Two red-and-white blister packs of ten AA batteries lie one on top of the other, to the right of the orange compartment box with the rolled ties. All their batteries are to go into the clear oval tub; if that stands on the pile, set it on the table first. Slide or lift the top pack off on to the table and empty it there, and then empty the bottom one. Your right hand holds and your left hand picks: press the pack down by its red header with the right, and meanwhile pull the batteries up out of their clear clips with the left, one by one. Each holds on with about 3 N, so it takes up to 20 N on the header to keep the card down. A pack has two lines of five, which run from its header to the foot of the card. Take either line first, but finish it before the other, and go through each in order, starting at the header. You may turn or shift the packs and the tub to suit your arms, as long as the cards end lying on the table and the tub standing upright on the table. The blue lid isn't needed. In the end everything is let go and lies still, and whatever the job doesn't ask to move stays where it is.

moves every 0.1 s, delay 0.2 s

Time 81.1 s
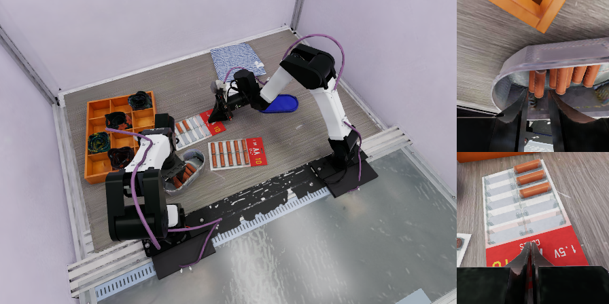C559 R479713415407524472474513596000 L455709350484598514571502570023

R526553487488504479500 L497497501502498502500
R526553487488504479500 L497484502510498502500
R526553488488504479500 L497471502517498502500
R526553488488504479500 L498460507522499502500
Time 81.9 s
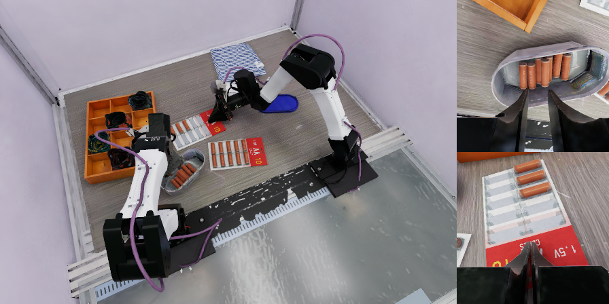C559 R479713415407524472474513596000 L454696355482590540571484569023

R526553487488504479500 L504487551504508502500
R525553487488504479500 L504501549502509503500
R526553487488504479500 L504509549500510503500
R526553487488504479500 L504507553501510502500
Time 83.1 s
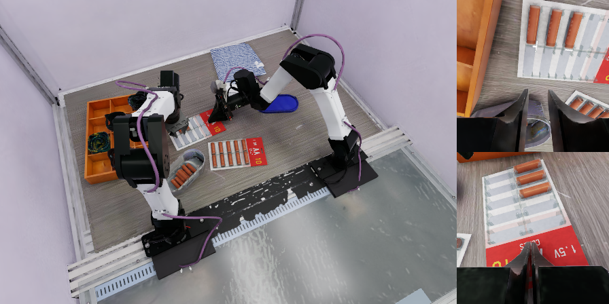C559 R479713415407524472474513596000 L456702396484593534582493557023

R526553487488504479500 L508508537496511500500
R526553487488504479500 L508507527495510499500
R526553487488504479500 L508506520495509499500
R526553487488504479500 L507504515495508499500
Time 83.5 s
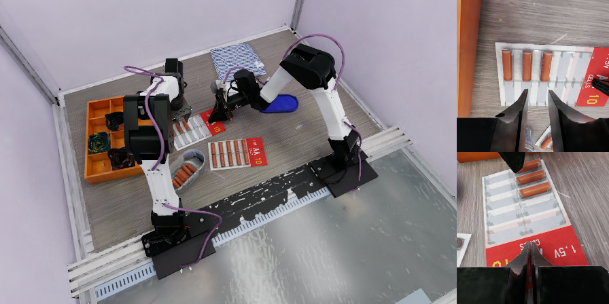C559 R479713415407524472474513596000 L456705410485593533585495552023

R526553487488504479500 L507503509495507499500
R526553487488504479500 L507505503495506499500
R526553487488504479500 L506507498495505498500
R526553487488504479500 L506509495495505498500
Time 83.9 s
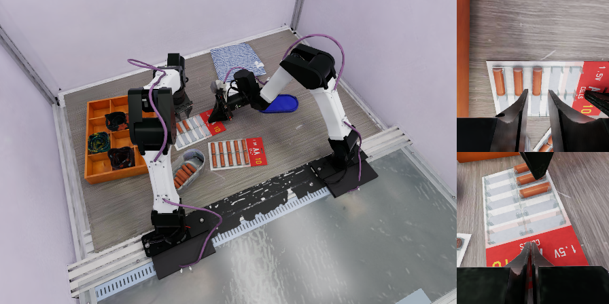C559 R479713415407524472474513596000 L457706415486594531586496550023

R526553487488504479500 L506510495495505498500
R526553488488504479500 L506510496495504498500
R526553488488504479500 L505510496495504498500
R526553487488504479500 L505507497496504498500
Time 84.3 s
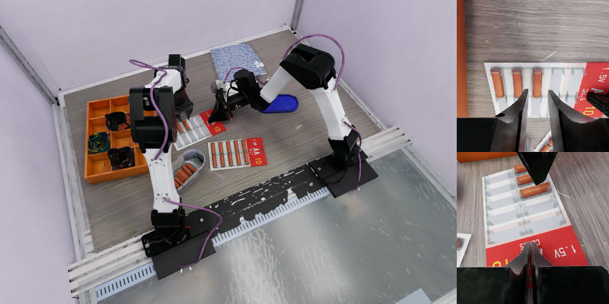C559 R479713415407524472474513596000 L457709415486595528587498550023

R526553487488504479500 L505504498497504498500
R526553487488504479500 L505500499498504498500
R526553487488504479500 L505499499499504498500
R526553487487504479500 L505499499499504498500
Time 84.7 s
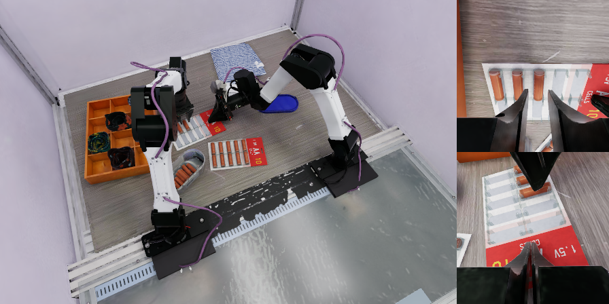C559 R479713415407524472474513596000 L457711414486596526587499549023

R526553487488504479500 L505499499499504499500
R526553487488504479500 L504499499499503499500
R526553487488504480500 L503499500
R526553487488504479500 L503500500
R526553487488504479500
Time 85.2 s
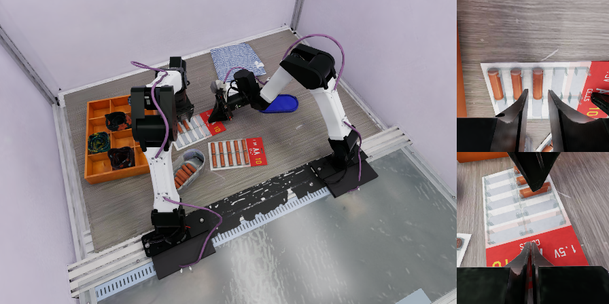C559 R479713415407524472474513596000 L458711414488596526588498547023

R526553487488504479500 L501502499
R526553487488504479500
R526553487488504479500
R526553487488504479500
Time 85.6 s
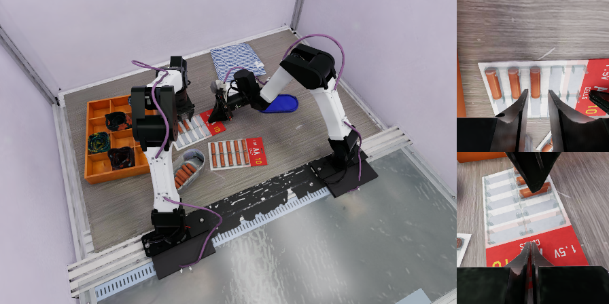C559 R479713415407524472474513596000 L458711414489596526589498546023

R526553487488504479500
R526553488488504479500 L499507497498499500500
R526553487488504479500 L500515494496499500500
R526553487488504479500 L500520493495499500500
R526553487488504479500 L500522493494499500500
R526553487488504479500 L500519495495499500500
R526553488488504479500 L500514496497499500500
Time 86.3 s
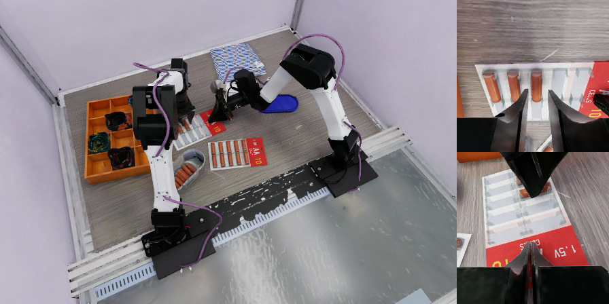C559 R479713415407524472474513596000 L458715413489597522589500546023

R526553487488504479500 L500509498499499500484
R526553487488504479500 L499509498499499500484
R526553487488504479500 L498509497498498501488
R526553488488504479500 L498509497498498501494
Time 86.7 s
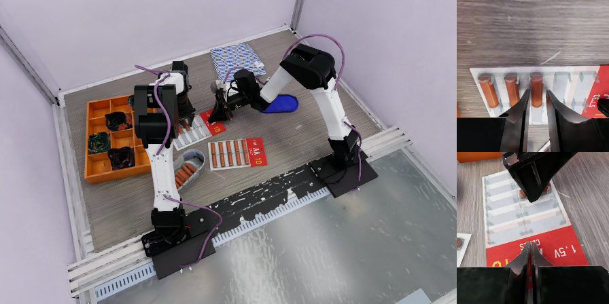C559 R479713415407524472474513596000 L459716412489597521589500546013

R526553488488504479500 L498508497498498501494
R526553487488504479500 L498508497498498501494
R526553487488504479500 L498499501500498501490
R526553487488504479500 L498489505502498501490
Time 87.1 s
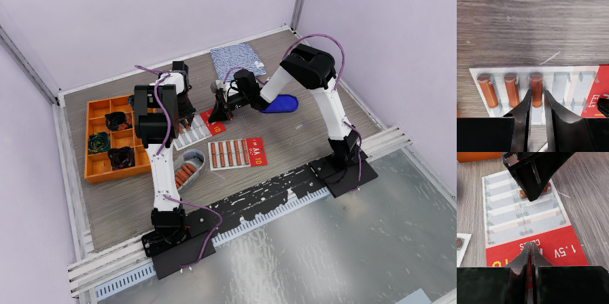C559 R479713415407524472474513596000 L459716412489597521589500546013

R526553487488504479500 L498477506505499501490
R526553487488504479500 L498466507507499501490
R526553487488504479500 L501452490511495500490
R526553487488504479500 L504439473514492499490
